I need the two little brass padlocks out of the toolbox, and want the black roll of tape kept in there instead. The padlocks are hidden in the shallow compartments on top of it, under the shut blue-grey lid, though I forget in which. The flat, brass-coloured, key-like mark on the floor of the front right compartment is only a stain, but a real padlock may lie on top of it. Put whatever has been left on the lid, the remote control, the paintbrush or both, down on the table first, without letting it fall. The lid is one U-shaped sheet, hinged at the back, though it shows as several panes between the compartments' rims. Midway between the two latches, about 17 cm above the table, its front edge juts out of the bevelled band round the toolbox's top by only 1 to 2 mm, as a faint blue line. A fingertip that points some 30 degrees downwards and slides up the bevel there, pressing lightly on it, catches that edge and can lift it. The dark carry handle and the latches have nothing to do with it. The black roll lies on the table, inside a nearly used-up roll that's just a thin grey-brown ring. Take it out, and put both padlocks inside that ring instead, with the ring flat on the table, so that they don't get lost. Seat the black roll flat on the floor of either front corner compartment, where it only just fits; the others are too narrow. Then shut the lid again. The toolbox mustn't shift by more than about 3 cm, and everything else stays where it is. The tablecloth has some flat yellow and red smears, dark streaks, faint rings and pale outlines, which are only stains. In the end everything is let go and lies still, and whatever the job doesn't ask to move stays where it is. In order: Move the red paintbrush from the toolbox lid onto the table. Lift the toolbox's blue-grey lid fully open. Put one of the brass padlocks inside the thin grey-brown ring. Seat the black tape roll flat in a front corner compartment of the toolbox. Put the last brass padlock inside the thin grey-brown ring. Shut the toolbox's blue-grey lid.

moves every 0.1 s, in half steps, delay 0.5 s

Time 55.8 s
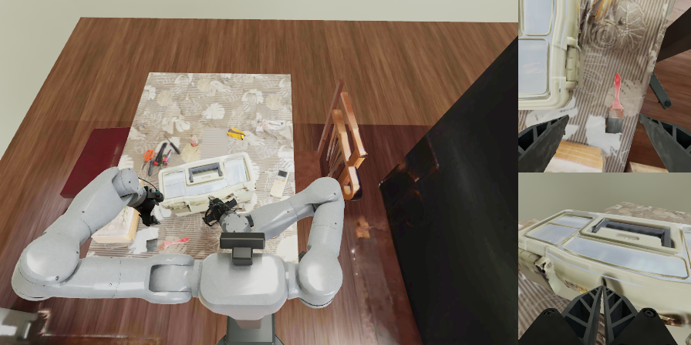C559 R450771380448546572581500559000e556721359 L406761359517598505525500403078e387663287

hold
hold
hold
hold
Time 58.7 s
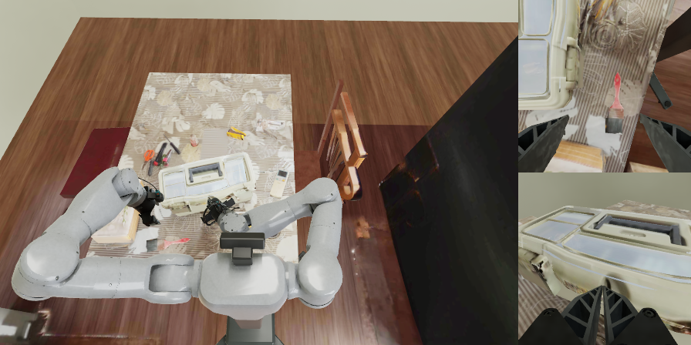C559 R448773382447547571580500560000e555722359 L406761359517598505525500403078e387663287

R499472516
R499468516
R495448526
R494434533
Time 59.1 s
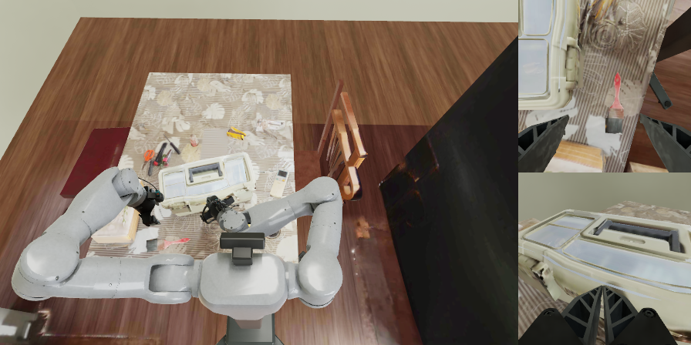C559 R448770383447547571580500560000e555720359 L406761359517598505525500403078e387663287

R490410551
R487398561
R484398574
R482410582
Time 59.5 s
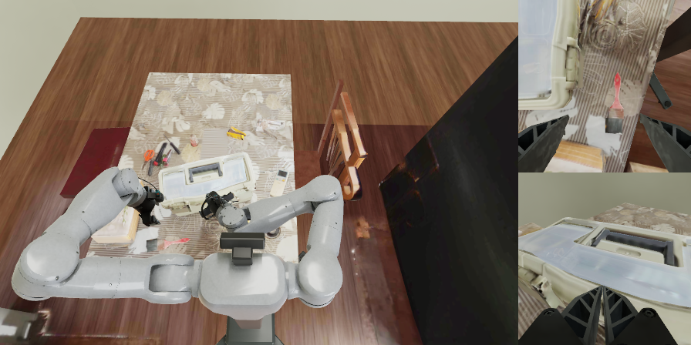C559 R447765386447548570580500560000e556717359 L406761359517598505525500403078e387663287

R490446551
R497476518
hold
hold
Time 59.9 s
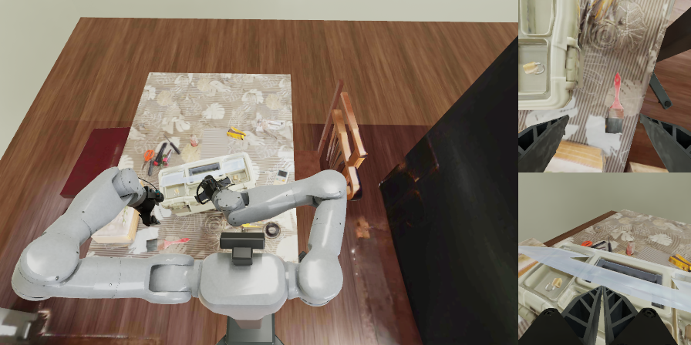C559 R444748397447548570580500560000e556709360 L406761359517598505525500403078e387663287

hold
R496496509e500498500
R488494532e491498502
R480490561e481496505
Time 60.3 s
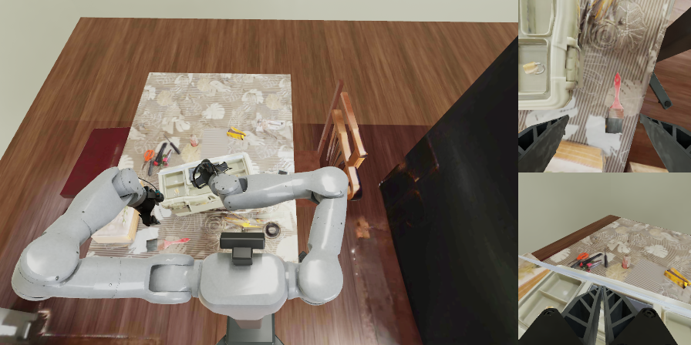C559 R443742403447547571580500559000e555706360 L406761359517598505525500403078e387663287

R476486585e473494505
R476484595e466492506
R480484596e464492505
R486484587e467494504
R493488568e473496503
